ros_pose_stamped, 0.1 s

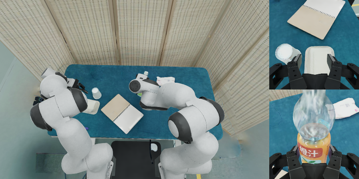R 533 -39 183, 48 -18 -86, -33 -94 1, 56. L 461 408 152, -9 -58 -81, -98 18 -2, 55. Camera -86 15 1228, 50 1 -87, 3 -100 1
right_pose: {position: {x: 0.5333, y: -0.0386, z: 0.1832}, orientation: {x: 0.950, y: -0.160, z: 0.263, w: 0.049}}
right_gripper: {position: 0.0562}
left_pose: {position: {x: 0.4609, y: 0.4081, z: 0.1524}, orientation: {x: 0.606, y: -0.733, z: 0.206, w: 0.230}}
left_gripper: {position: 0.0547}

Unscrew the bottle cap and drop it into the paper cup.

right_pose: {position: {x: 0.5734, y: 0.0068, z: 0.1676}, orientation: {x: 0.920, y: -0.144, z: 0.360, w: 0.056}}
right_gripper: {position: 0.0165}
left_pose: {position: {x: 0.4742, y: 0.3689, z: 0.1719}, orientation: {x: 0.603, y: -0.751, z: 0.167, w: 0.211}}
left_gripper: {position: 0.0550}
